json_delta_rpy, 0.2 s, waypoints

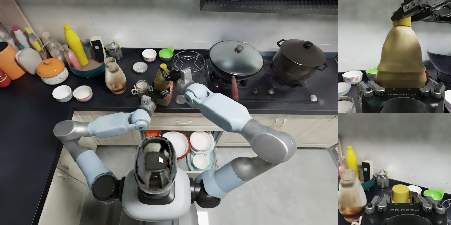R 589 -9 293, 83 50 -26, 52 -86 0, 36. L 593 -8 168, 93 -35 -9, -35 -94 0, 86. Camera -157 -27 980, 55 -2 -83, 1 -100 3

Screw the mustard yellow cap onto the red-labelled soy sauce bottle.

{"right": {"position": {"x": -2.9, "y": 2.2, "z": -2.2}, "rotation": {"roll": -0.1, "pitch": 0.0, "yaw": -1.0}, "grip": 0.62}, "left": {"position": {"x": -2.3, "y": -2.3, "z": 0.0}, "rotation": {"roll": 0.5, "pitch": -0.1, "yaw": 0.8}, "grip": 0.45}}
